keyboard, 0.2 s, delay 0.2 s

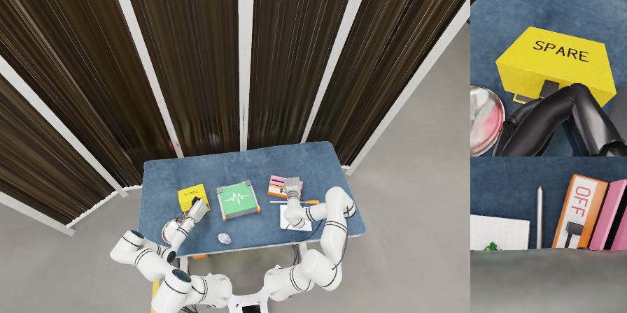R 254 1213 562, -18 98 -3, -1 3 100, 35, tips -19 95 112, -35 124 135, -30 86 77, -42 86 60, -61 80 54. L -242 1200 497, -36 77 52, 82 0 57, 0, tips 6 96 101, 31 104 134, 31 83 84, 45 84 68, 61 80 58. Camera 1296, -2 83 55, 100 3 0

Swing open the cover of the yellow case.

R> a28 r7 w5 k1 q1 z10 L> a6 r14 w17
